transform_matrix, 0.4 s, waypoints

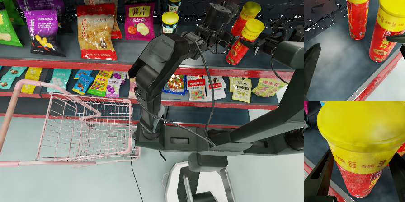R 356 -55 167, 75 60 -29, 62 -78 -1, 66. L 334 69 225, 71 -60 -37, -66 -75 -5, 105. Camera -204 308 693, 41 4 -91, 7 -100 -1
right matrix: 0.233 0.623 0.747 0.356 0.171 -0.782 0.599 -0.055 0.957 -0.012 -0.289 0.167; gripper: 0.066
left matrix: 0.245 -0.659 0.711 0.334 -0.276 -0.750 -0.601 0.069 0.929 -0.049 -0.366 0.225; gripper: 0.105

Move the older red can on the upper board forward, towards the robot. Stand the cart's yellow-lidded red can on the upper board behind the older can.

right matrix: 0.240 0.620 0.747 0.356 0.169 -0.785 0.596 -0.050 0.956 -0.017 -0.293 0.158; gripper: 0.026
left matrix: 0.248 -0.661 0.708 0.324 -0.277 -0.749 -0.602 0.075 0.928 -0.047 -0.369 0.230; gripper: 0.106
